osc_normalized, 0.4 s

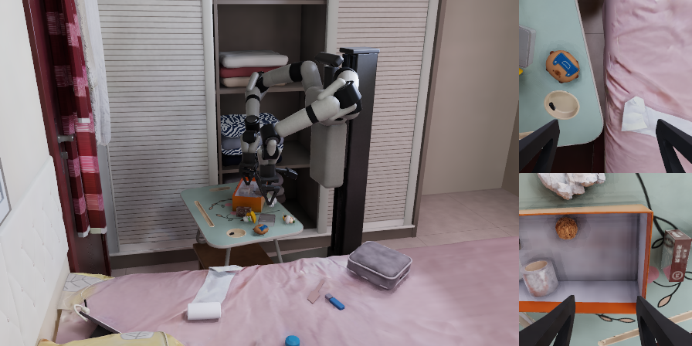R 315 -82 131, -2 -6 -100, 53 85 -6, 49. L 356 238 183, 1 0 -100, 14 99 0, 79. Camera 927 1695 851, -33 -88 -34, -94 35 0

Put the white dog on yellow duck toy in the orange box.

[0.276, 0.595, -0.258, 0.068, -0.045, -0.063, -0.11, 0.000, 0.000, 0.000, 0.000, 0.000, 0.000, -0.78]
